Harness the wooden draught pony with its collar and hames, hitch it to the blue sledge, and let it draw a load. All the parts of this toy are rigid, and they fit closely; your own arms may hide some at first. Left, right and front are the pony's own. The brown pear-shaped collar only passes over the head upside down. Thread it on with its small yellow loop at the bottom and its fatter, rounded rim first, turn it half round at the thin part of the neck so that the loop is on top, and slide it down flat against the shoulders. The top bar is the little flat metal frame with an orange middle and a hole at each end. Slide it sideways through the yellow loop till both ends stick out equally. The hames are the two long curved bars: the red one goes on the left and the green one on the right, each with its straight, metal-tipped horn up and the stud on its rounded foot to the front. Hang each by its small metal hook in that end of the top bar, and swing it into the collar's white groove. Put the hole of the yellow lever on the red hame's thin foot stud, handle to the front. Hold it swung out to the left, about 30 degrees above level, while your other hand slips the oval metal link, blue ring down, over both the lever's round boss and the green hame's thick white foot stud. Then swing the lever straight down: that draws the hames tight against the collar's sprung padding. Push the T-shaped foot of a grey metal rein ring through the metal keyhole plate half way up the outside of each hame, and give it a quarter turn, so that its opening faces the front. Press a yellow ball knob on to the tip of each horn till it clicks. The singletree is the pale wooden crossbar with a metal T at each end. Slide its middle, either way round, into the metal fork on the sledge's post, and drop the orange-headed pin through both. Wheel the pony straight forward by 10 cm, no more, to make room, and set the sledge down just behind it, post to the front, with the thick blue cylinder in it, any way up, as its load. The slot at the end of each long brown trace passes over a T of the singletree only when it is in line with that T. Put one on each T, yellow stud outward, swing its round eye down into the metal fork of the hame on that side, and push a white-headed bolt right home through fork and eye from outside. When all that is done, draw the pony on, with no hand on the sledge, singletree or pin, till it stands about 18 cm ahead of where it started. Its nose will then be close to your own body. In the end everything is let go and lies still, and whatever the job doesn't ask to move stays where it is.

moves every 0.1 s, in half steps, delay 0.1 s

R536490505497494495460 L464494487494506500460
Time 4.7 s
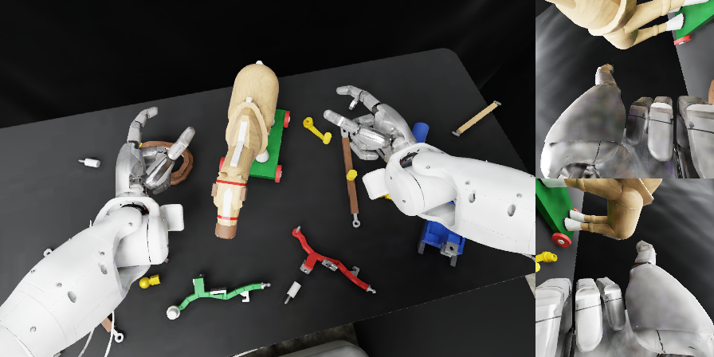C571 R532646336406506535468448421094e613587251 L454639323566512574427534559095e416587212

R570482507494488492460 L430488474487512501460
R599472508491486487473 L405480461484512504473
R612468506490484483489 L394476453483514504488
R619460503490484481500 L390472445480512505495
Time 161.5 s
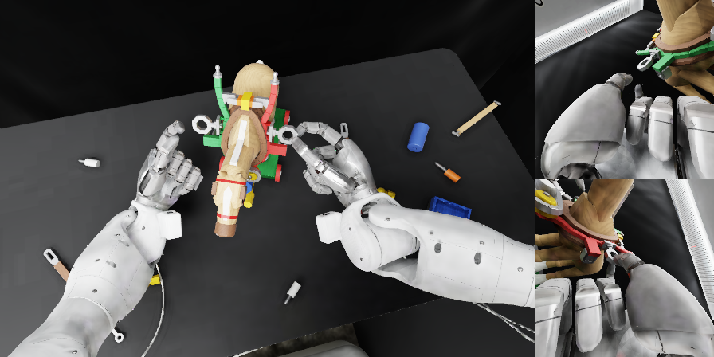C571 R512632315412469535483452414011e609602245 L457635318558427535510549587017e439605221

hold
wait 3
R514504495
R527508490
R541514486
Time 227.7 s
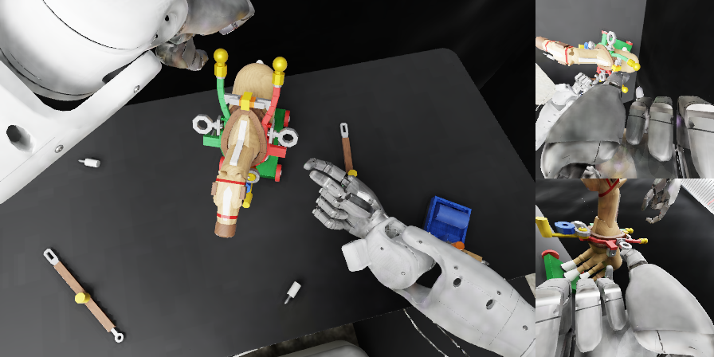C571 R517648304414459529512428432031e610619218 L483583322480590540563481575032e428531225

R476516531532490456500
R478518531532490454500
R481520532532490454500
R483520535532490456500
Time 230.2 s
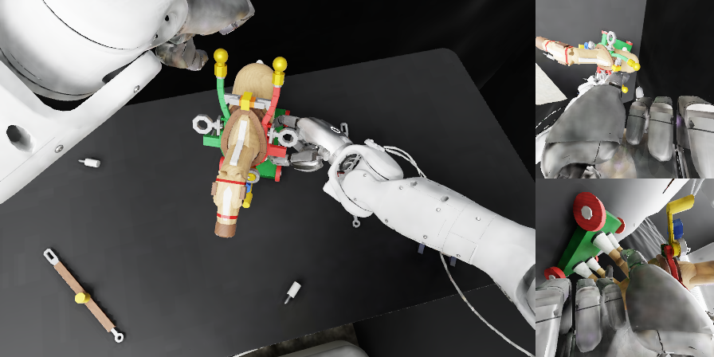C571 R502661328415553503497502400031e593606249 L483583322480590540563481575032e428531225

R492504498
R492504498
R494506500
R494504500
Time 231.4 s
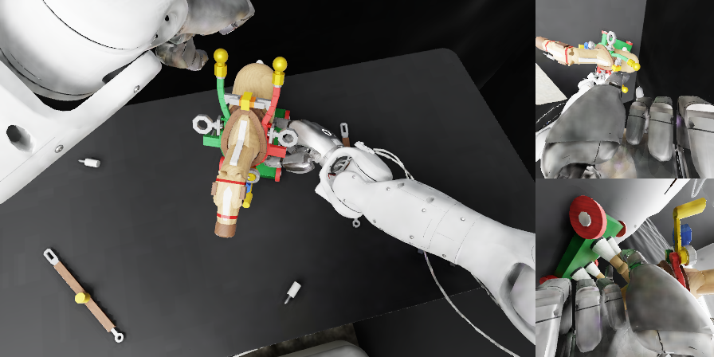C571 R498663328415553503497502400032e589608250 L483583322480590540563481575032e428531225

R496502499500500498478
R498500500500500498478
R500498502500500500493
R500500500
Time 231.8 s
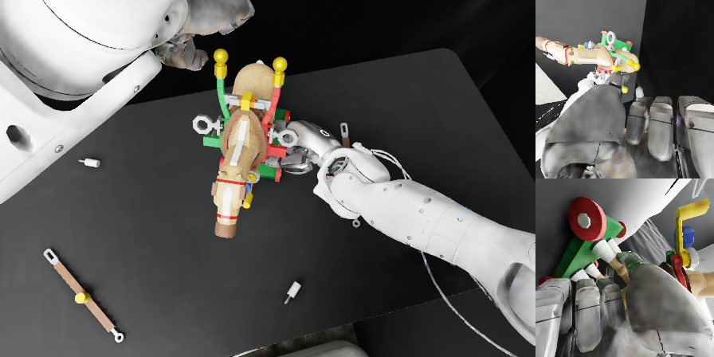C571 R498664328416553503497502400016e588608250 L483583322480590540563481575032e428531225

hold
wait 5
R498498491500500500486
R499498481500500500486
R498500477500500500486
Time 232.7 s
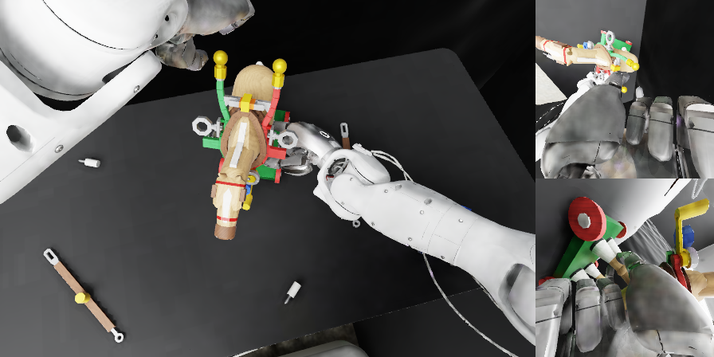C571 R498664327416554503497502400016e589608249 L483583322480590540563481575032e428531225

R496500474
R498500483
R498500483
R496500476
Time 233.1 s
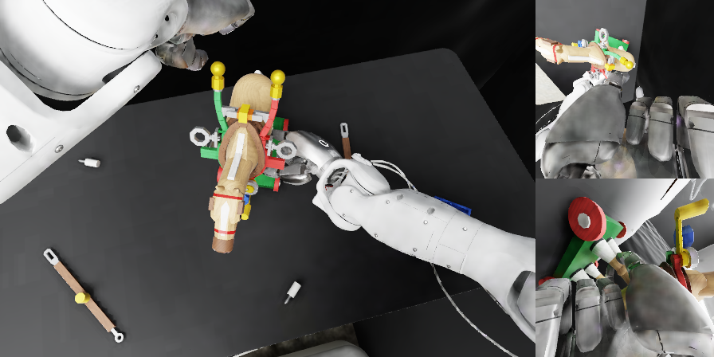C571 R497664322416553503498502400016e592608248 L483583322480590540563481575032e428531225

R497500472
R498500485
R500500485
R497500479
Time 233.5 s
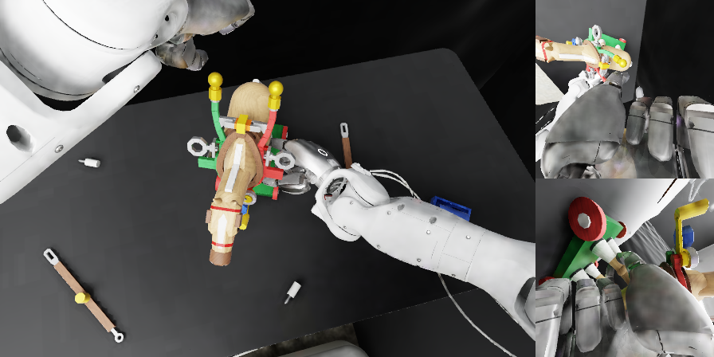C571 R496664317416553503497502400016e594609247 L483583322480590540563481575032e428531225

R496500476
R498500483
R498500485
R498500485
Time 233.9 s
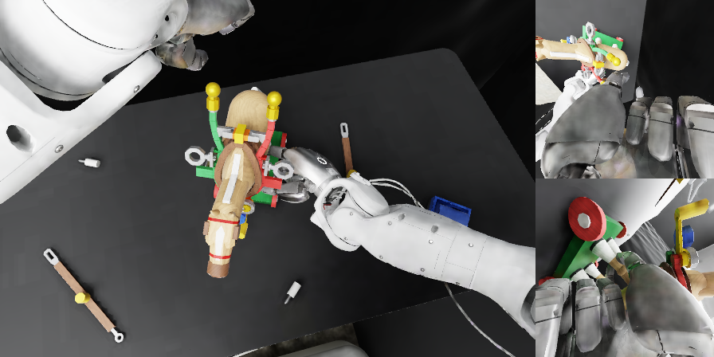C571 R496664313416553503497502400016e596609246 L483583322480590540563481575032e428531225

R498500485
R498500485
R499500487
R499500489
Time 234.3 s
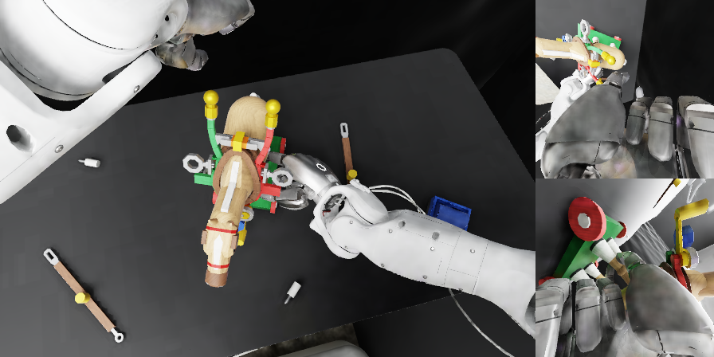C571 R495664310416553503497502400016e597609245 L483583322480590540563481575032e428531225

R498500491
R498500491
R498500491
R500500492
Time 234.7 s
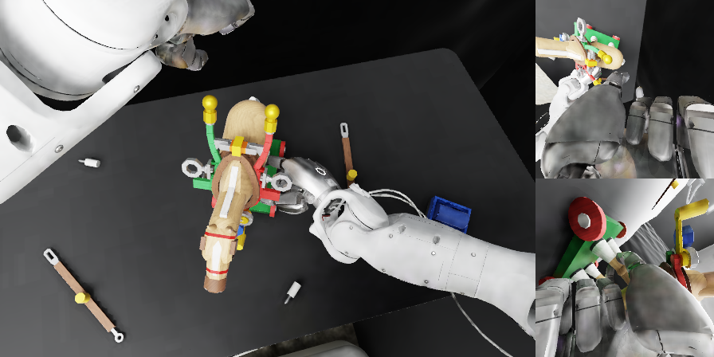C571 R495664308416553503497502400016e597610245 L483583322480590540563481575032e428531225

R500500494
R498500493
R498500493
R500500494
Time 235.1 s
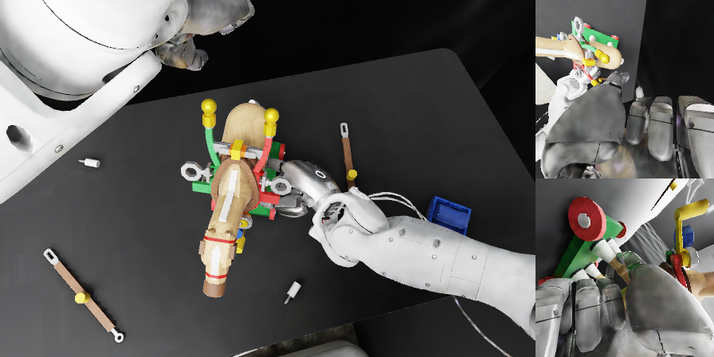C571 R495664307416553503497502400016e598610244 L483583322480590540563481575032e428531225

R500500494
R500500494
R498500493
R498500493
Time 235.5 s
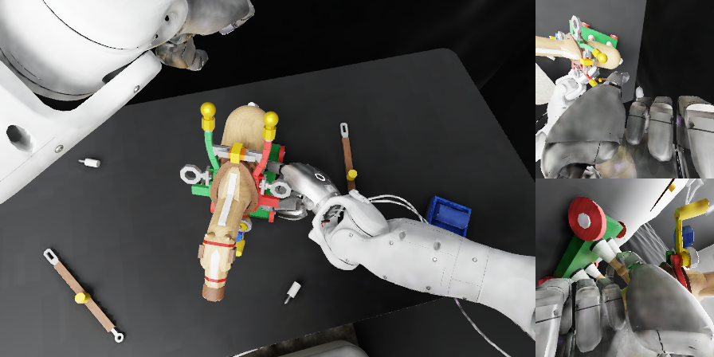C571 R495664306416553503497502400016e598610244 L483583322480590540563481575032e428531225

R500500492
R500500492
hold
hold
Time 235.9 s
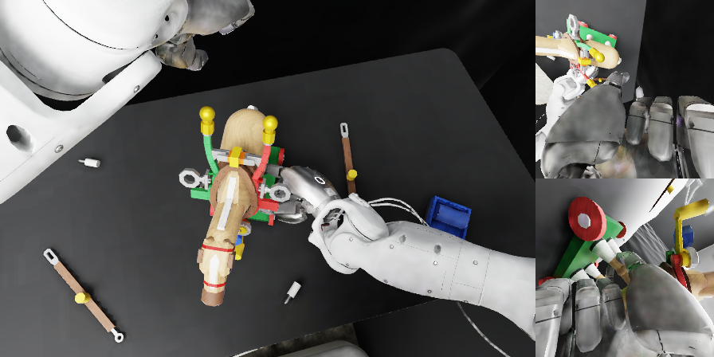C571 R494664304416553503498502400016e599610244 L483583322480590540563481575032e428531225

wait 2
R500500500500500500520
R500500500500500500520
R500500500500500500515
hold
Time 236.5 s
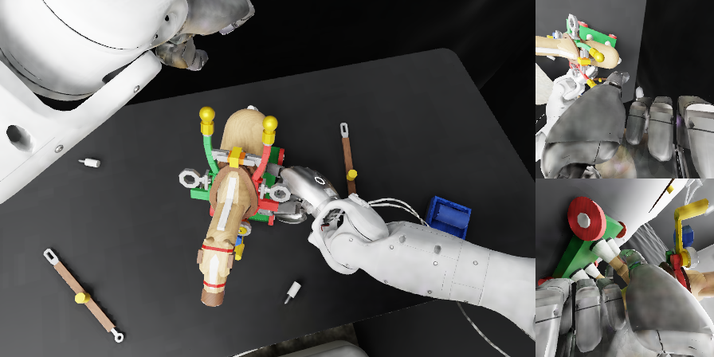C571 R494664304415553503498502400030e599610244 L483583322480590540563481575032e428531225

hold
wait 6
R516496500
R535492499
R559488496500502502500
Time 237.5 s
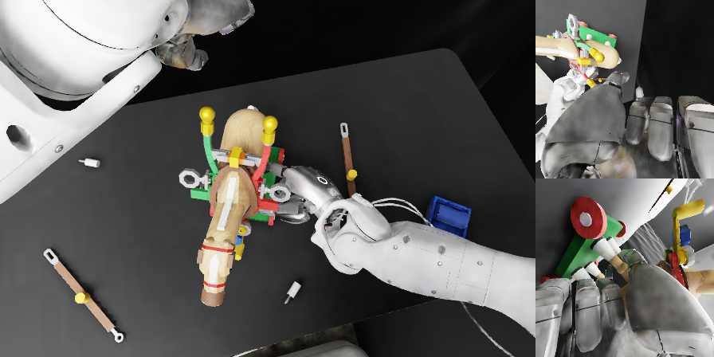C571 R497663304415553503498502400031e601609243 L483583322480590540563481575032e428531225

R571484495499502504500
R592476488500506506518
R606466479502510509518
R615462476503510505510
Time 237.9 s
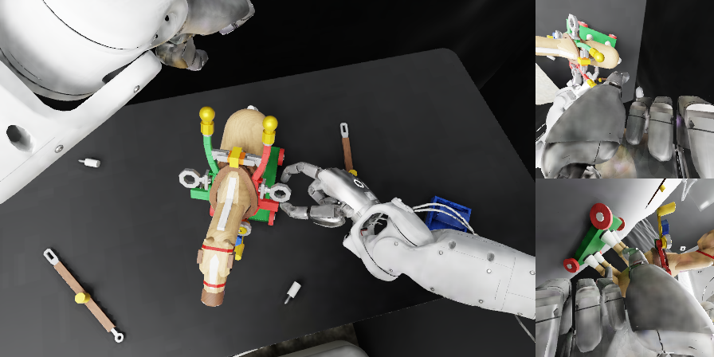C571 R513658301413549506495502400043e615603238 L483583322480590540563481575032e428531225

R616460474506508501500
R616462472507506496500
R616464472508506492500
R618468472509506488500
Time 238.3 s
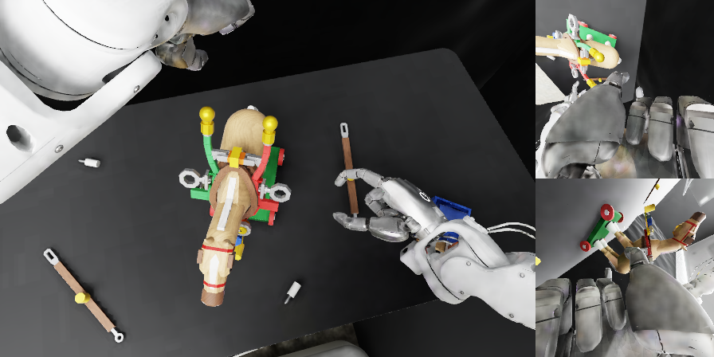C571 R538649295414549512490507401048e632589227 L483583322480590540563481575032e428531225

R618472472508504484500
R619486470505504481500
R621498469503506478500
R617516461497506479500
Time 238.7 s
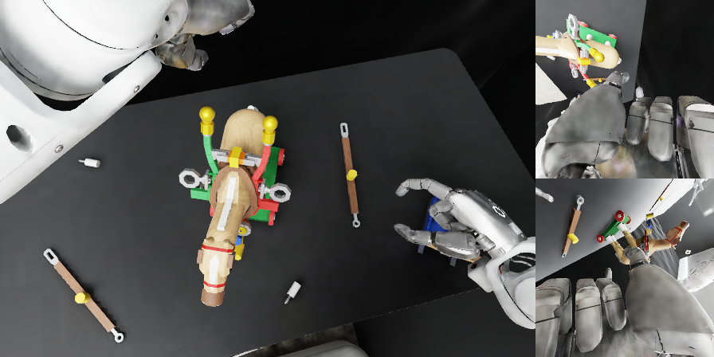C571 R563643288420558518488513402049e641571218 L483583322480590540563481575032e428531225

R610532456491506479500
R603544458489508479500
R601550459489510479500
R582544471490508483500
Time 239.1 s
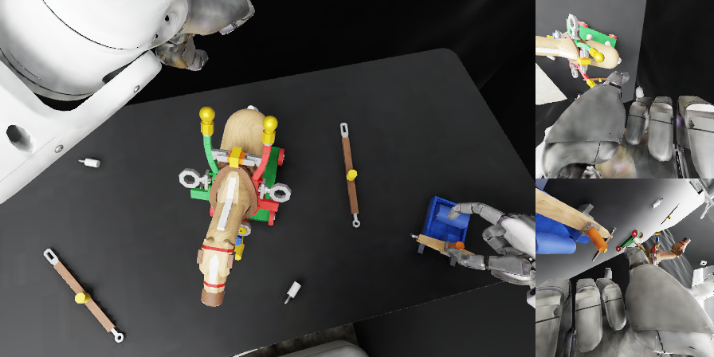C571 R586651279432571518484509402049e643558212 L483583322480590540563481575032e428531225

R565536481491506485500
R533518490496502491500
R509504496
hold
